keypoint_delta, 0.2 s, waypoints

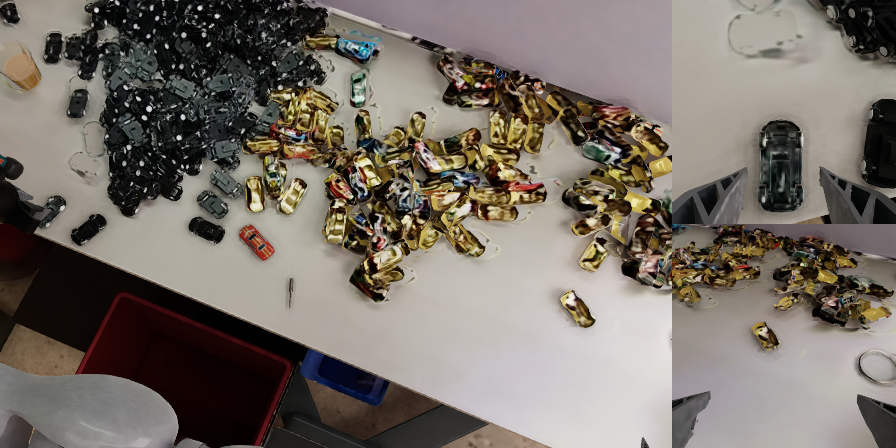R 438 907 -7, -2 58 81, 100 1 1, 78. L -498 1050 366, 20 94 27, 81 0 -59, 39. Camera 1099, 0 95 31, 100 0 0

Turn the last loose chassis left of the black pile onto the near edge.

L500478500504500497496500503
